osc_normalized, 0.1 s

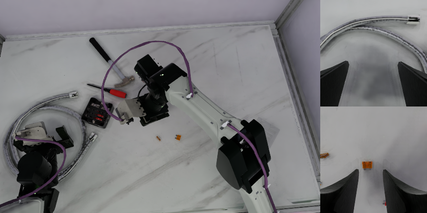R 383 -11 37, -14 39 -91, 91 40 4, 42. L 346 329 46, 94 23 -26, 22 -97 -8, 84. Camera 142 -10 763, 34 -4 -94, -8 -100 1

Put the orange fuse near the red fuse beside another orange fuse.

[-0.003, -0.002, -0.020, -0.003, 0.004, 0.001, 0.00, 0.000, 0.000, 0.000, 0.000, 0.000, 0.000, -1.00]
